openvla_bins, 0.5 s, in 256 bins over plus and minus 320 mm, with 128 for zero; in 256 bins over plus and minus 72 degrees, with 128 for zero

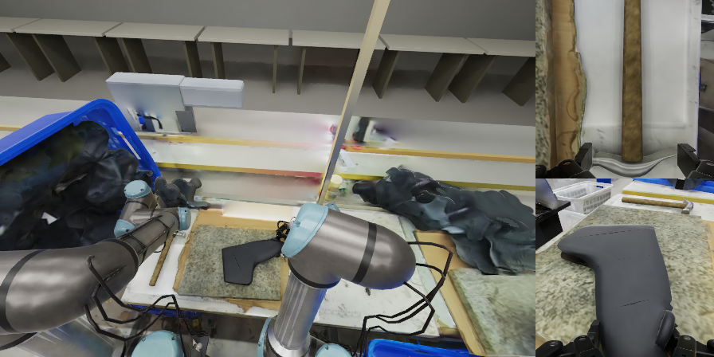R 32 306 1005, -75 58 33, -27 -71 65, 65. L -450 246 1004, -2 68 73, -100 -7 3, 87. Camera 986, 2 -68 -73

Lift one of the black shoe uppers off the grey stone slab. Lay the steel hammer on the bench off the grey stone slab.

128 128 128 128 128 128 76 127 112 118 126 132 124 255
